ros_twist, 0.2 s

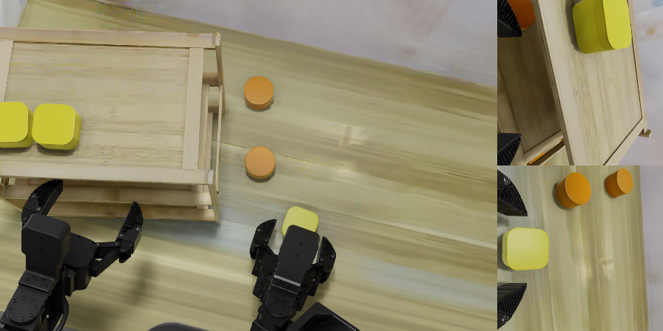R 269 -66 47, 63 -12 -77, -19 -98 0, 80. L 274 234 211, 81 -11 -57, -15 -99 -2, 105. Camera 158 -1 1207, 18 3 -98, 15 -99 0

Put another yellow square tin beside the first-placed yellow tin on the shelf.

right_twist: {linear: {x: 0.022, y: -0.003, z: -0.036}, angular: {x: 0.00, y: 0.00, z: -0.03}}
right_gripper: {position: 0.077}
left_twist: {linear: {x: 0.000, y: 0.000, z: 0.000}, angular: {x: 0.00, y: 0.00, z: 0.00}}
left_gripper: {position: 0.105}
